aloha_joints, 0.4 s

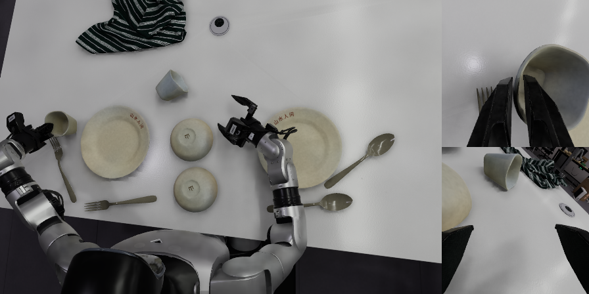R joints -16 -24 13 15 -3 -7 41, 359 -68 53, 61 73 -31, 78 -48 41, 78. L joints -37 56 16 50 -9 64 -40, 317 419 69, 59 2 -81, 32 -92 20, 8. Camera 145 -202 850, 15 18 -97, 4 -98 -18
[-0.653, 0.977, 0.278, 0.871, -0.161, 1.122, -0.706, 0.11, -0.273, -0.428, 0.234, 0.268, -0.061, -0.131, 0.723, 1.00]

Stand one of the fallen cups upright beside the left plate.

[-0.690, 0.954, 0.266, 1.002, -0.139, 1.010, -0.689, 0.00, -0.273, -0.428, 0.234, 0.268, -0.061, -0.131, 0.723, 1.00]
